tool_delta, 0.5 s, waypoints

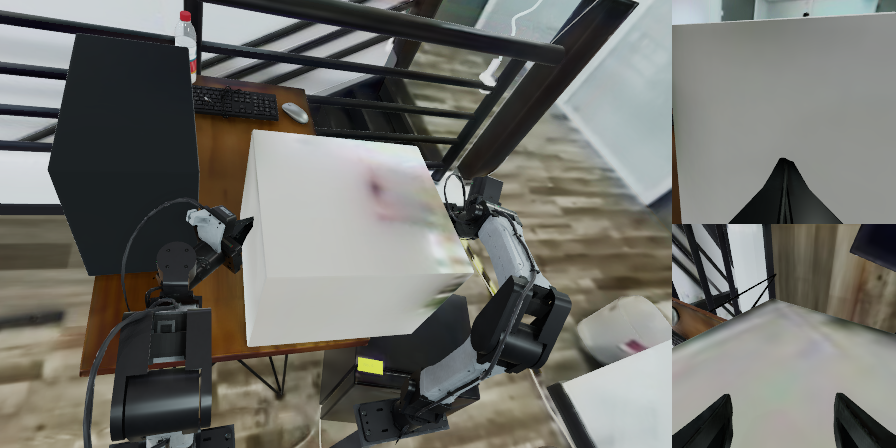R 419 664 606, -27 80 54, 16 59 -79, 60. L 5 616 480, 60 -12 79, 78 -14 -61, 0. Camera 846, 22 75 63, 96 -28 0

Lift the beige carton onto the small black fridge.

R492489421509497506499 L538589553468504503500
